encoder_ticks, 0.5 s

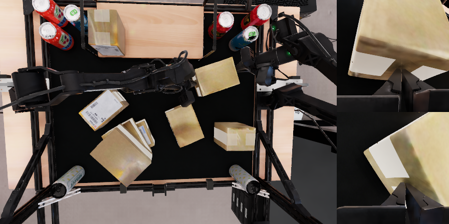R joints -70 69 30 -51 -43 -151, 109 -295 82, -22 65 -73, 22 76 61, 0. L joints 8 130 84 10 8 -25, 60 -137 74, -2 -83 -56, -87 -26 42, 0. Camera 6 6 751, -8 -7 -99, 0 -100 7
1248,2829,2392,1471,1561,326,0,2142,3523,3007,2166,2140,1767,0

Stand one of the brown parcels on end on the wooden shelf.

1283,2741,2323,1592,1537,520,0,2137,3504,2987,2163,2154,1775,0
